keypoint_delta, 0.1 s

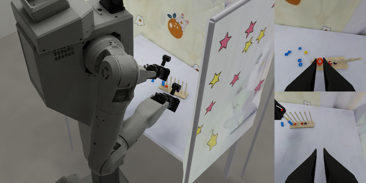R 203 1415 1396, 45 67 59, 79 1 -61, 19. L 176 1437 1667, 49 59 64, 79 0 -61, 18. Base. Camera 1563, 0 69 72, 100 0 0

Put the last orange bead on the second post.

R500500500496500503503500497 L501501500496500503503500498 B500500500
